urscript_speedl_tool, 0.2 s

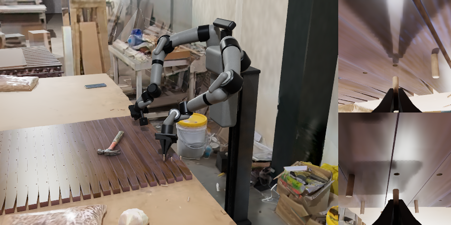R -193 767 2007, -27 81 52, -90 -2 -43, 4. L -21 766 1541, -11 80 -59, 99 1 -17, 4. Camera 826, 0 34 94, 100 0 0

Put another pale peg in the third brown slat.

speedl(in_tool([0.001, 0.002, 0.003, 0.00, 0.02, 0.00]), a=5) # right
rq_move(253) # right
speedl(in_tool([0.001, 0.002, -0.001, 0.00, 0.00, 0.00]), a=5) # left
rq_move(252) # left
